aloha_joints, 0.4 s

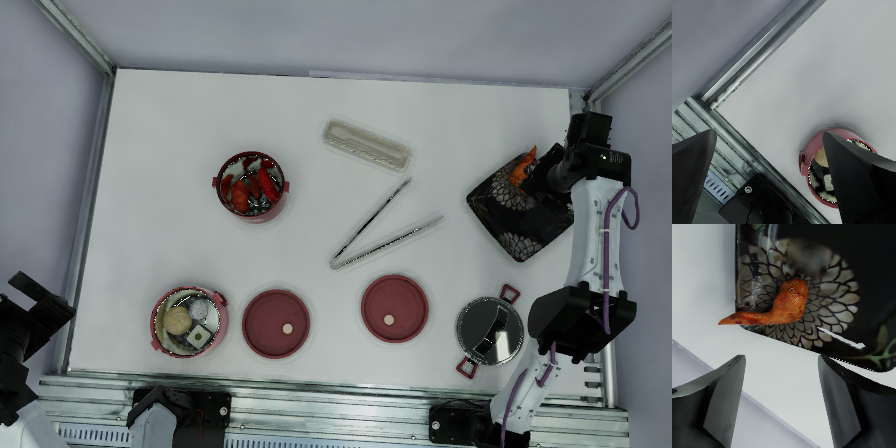R joints -12 138 130 -71 9 115, 521 -404 99, 16 -19 -97, -77 59 -24, 62. L joints 46 61 72 -62 0 0, 170 488 256, 44 46 -77, 72 -69 0, 90. Camera 197 -1 1009, 21 1 -98, 6 -100 0
[0.800, 1.064, 1.256, -1.084, -0.002, -0.003, 0.99, -0.205, 2.416, 2.274, -1.244, 0.152, 2.014, 0.69]

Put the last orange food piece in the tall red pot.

[0.800, 1.064, 1.256, -1.084, -0.002, -0.003, 1.00, -0.216, 2.516, 2.319, -1.220, 0.124, 1.912, 0.70]
